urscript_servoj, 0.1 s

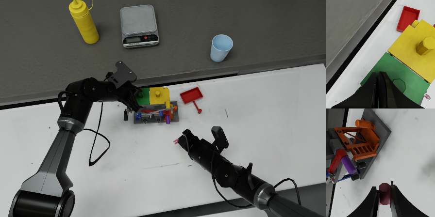R joints 34 87 -38 59 -4 32, 320 -91 100, 63 37 -68, -58 -37 -73, 11. L joints -19 123 -113 -32 57 52, 490 40 170, 32 -54 -78, -85 -52 1, 0. Camera 161 1 794, 38 -5 -92, -14 -99 0
servoj([0.5960, 1.5132, -0.6570, 1.0251, -0.0693, 0.5611]) # right
rq_move(228) # right
servoj([-0.3358, 2.1414, -1.9788, -0.5579, 0.9926, 0.9024]) # left
rq_move(255) # left

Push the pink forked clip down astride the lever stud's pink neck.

servoj([0.7081, 1.5126, -0.6858, 1.1799, -0.2682, 0.2556]) # right
rq_move(255) # right
servoj([-0.3307, 2.1214, -1.9162, -0.5751, 0.9603, 0.9347]) # left
